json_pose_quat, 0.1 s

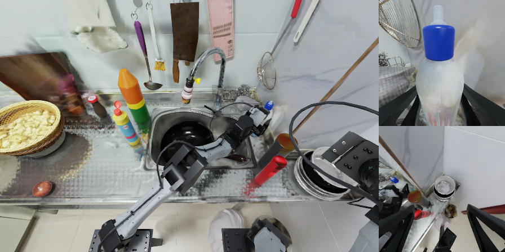R 128 -382 383, 48 -61 -64, -79 -62 0, 97. L 472 -356 129, 63 -78 -1, -78 -63 0, 63. Camera 2 -18 695, 60 1 -80, 0 -100 -2
{"right": {"position": [0.128, -0.382, 0.383], "rotation": [0.186, 0.813, -0.397, 0.384], "gripper": 0.097}, "left": {"position": [0.472, -0.356, 0.129], "rotation": [0.303, 0.643, -0.306, 0.634], "gripper": 0.063}}

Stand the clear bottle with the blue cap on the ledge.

{"right": {"rotation": [0.186, 0.813, -0.397, 0.383], "gripper": 0.098}, "left": {"position": [0.471, -0.357, 0.147], "rotation": [0.309, 0.632, -0.306, 0.641], "gripper": 0.084}}
